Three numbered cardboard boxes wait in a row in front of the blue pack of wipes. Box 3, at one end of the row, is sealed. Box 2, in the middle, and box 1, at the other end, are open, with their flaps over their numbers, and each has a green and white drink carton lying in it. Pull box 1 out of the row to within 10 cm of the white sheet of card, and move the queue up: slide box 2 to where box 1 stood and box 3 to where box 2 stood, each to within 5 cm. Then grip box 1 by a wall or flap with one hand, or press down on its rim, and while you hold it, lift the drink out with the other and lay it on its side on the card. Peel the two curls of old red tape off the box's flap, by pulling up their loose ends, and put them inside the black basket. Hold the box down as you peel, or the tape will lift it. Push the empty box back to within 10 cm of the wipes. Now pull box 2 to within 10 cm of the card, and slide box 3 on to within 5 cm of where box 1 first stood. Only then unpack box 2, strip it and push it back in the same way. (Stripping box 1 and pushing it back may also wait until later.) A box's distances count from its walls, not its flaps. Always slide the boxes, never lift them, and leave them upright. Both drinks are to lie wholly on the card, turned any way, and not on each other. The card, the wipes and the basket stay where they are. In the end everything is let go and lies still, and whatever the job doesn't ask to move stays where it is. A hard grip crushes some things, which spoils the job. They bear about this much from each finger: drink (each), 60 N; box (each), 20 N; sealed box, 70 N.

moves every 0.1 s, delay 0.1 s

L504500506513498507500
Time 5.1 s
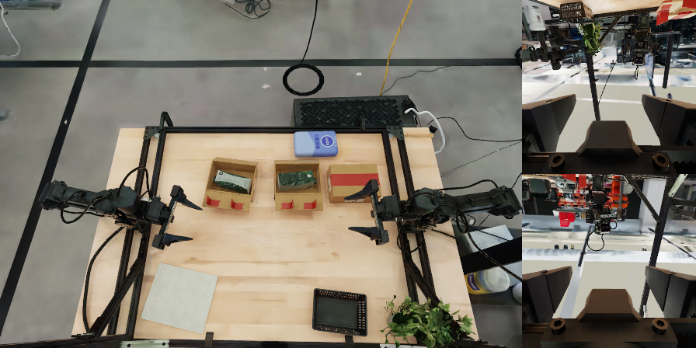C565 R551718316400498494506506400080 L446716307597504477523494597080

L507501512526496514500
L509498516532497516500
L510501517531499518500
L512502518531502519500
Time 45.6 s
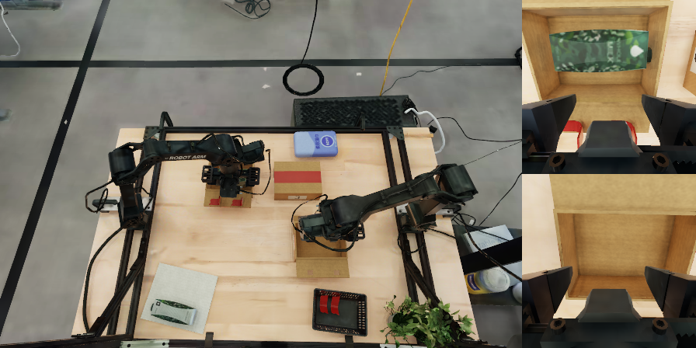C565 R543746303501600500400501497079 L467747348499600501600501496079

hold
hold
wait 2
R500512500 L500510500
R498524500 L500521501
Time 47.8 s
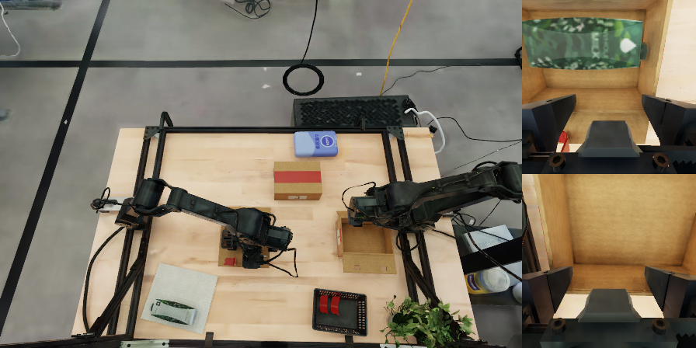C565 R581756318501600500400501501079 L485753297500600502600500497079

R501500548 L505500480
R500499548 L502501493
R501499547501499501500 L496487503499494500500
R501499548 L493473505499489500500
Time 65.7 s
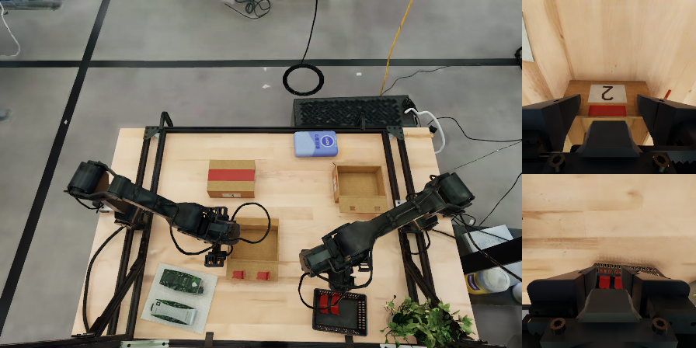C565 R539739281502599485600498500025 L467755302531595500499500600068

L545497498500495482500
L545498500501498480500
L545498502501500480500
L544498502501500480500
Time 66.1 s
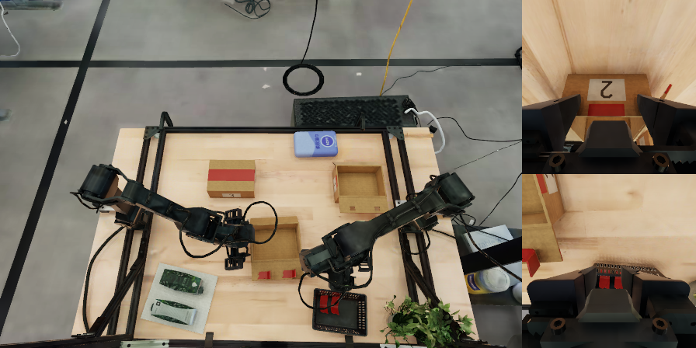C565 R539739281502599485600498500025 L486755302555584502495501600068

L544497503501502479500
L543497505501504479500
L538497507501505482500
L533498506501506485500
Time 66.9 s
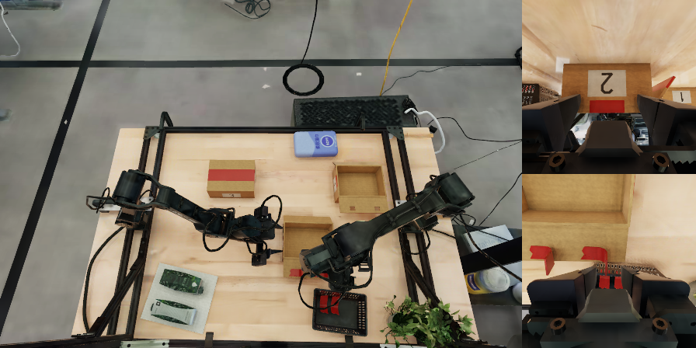C565 R539739281502599485600498500025 L507753304581559498503500600068

L499477502500500489500
L505481503500500488500
L514490506500500489500
L520496507500500490500
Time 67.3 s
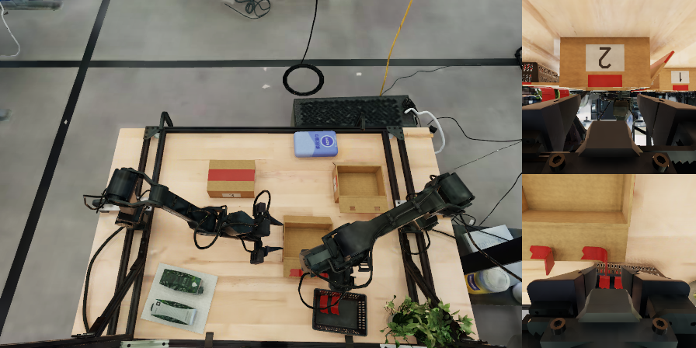C565 R539739281502599485600498500025 L509745306590544498502500600068

L514499504500500494500
L505498502
hold
hold
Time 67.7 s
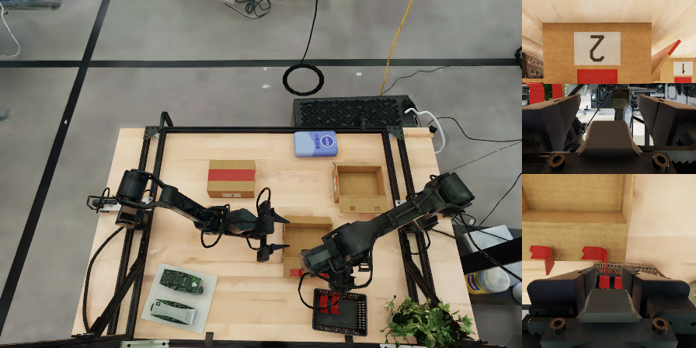C565 R539739281502599485600498500025 L513744307592540498502500600068

hold
R500508497 L500506498
R499517494 L501512498500501500500
R499522495 L501513498
R500523498 L501511500
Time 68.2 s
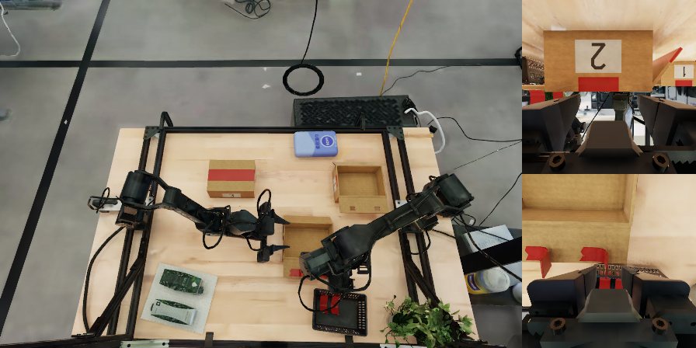C565 R539744279501599485600499500025 L513748306592539497503501600068

R500514500500501500475 L500507500
R500505501501501500475 L499504500
R500500500500500500487 L498504500
L498505500
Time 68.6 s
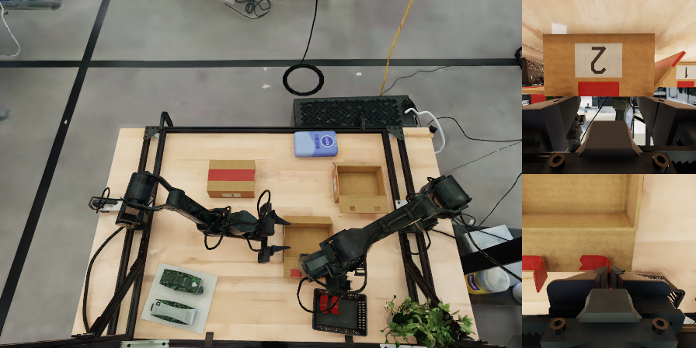C565 R539747279501599485600499499002 L514748306593538497503501600068

L498504500
L498505500
R500498500500500495499 L499503501
R499496501500500491499 L499503501
R498493500499500490499 L499502500
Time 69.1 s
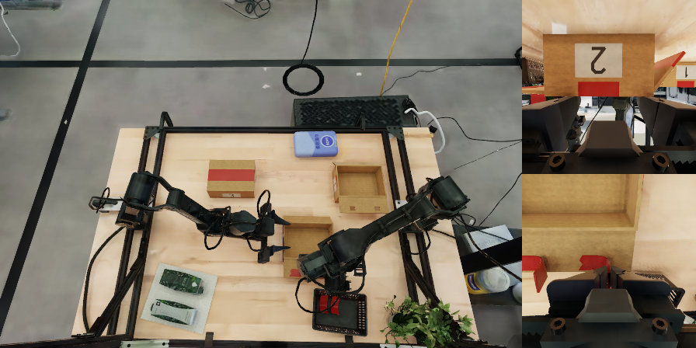C565 R539747279507599485600493498002 L514748306593538497503501600068

R499493500499500490499 L500502500
R499491499500500494499 L500502500
R499488499
R499482499500500505499
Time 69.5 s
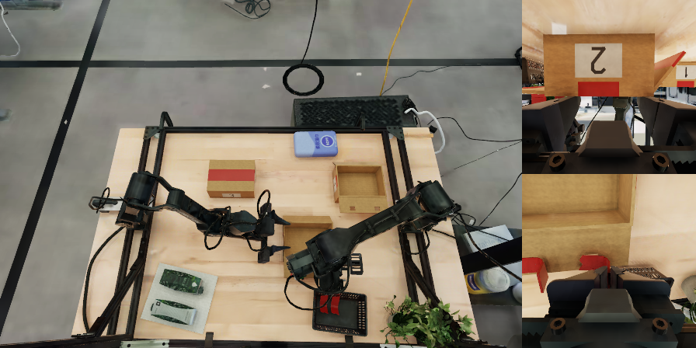C565 R539743279516598485599484498002 L514748306593538497503501600068

R499478500500500509499
R499485501500500506499
R500495500
hold
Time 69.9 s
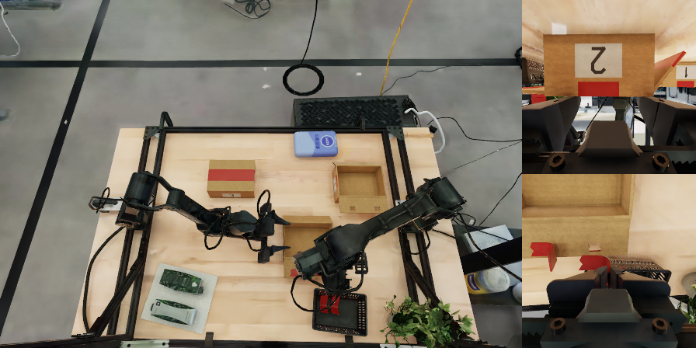C565 R538737279508598485600491498002 L514748306593538497503501600068

hold
hold
R507501488501514500499
R515502477503528499499
R521504470504538498499
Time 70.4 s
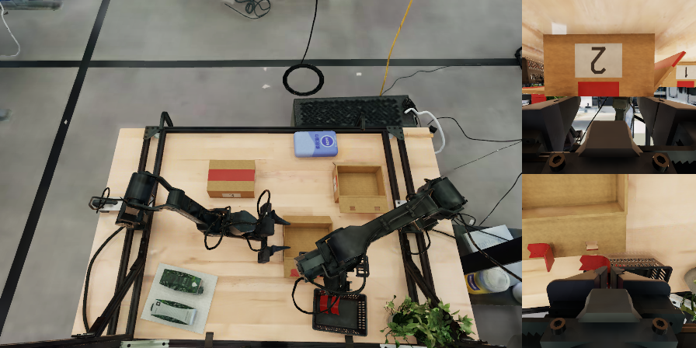C565 R541738275506599485598491480002 L514748306593538497503501600068

R521504469504540498499
R521504468504540497499
R521503469504541498499
R520505470504540498499
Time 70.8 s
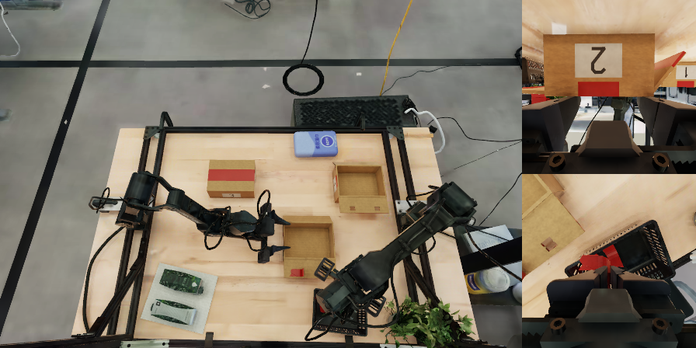C565 R551739262502599490572491431002 L514748306593538497503501600068

R519506472504540498499
R516512475503538498499
R514516477503537498499
R510530484504536498499
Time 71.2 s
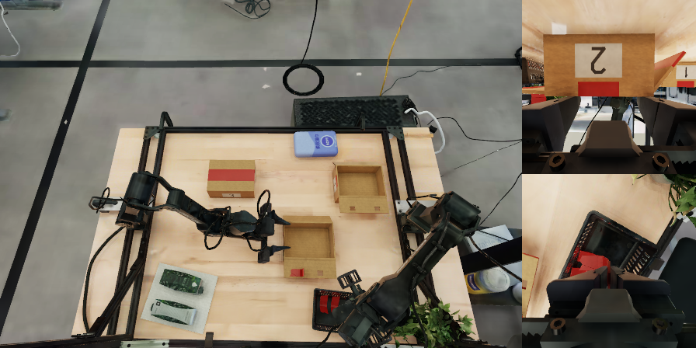C565 R559743252500600495527495404002 L514748306593538497503501600068

R505540488504537498499
R502538494503525499499
R501530498501512499499
R500515500500503500499
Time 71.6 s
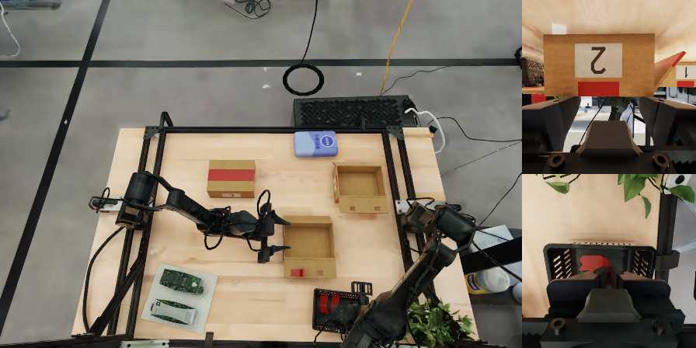C565 R561757249500600500492500400002 L514748306593538497503501600068

R499506500
hold
hold
hold
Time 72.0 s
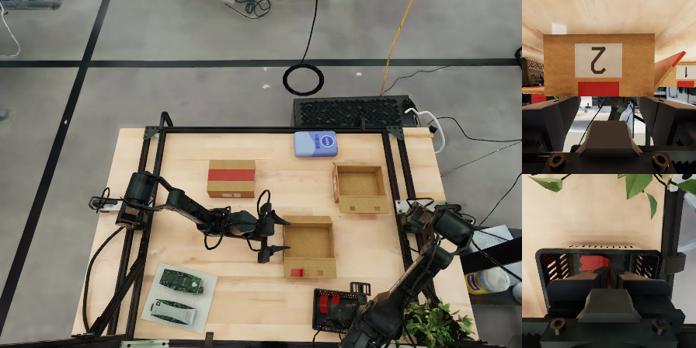C565 R560759249500600500491500400002 L514748306593538497503501600068

R501500500500500500523
R500500500500500500523
R500500500500500500517
hold
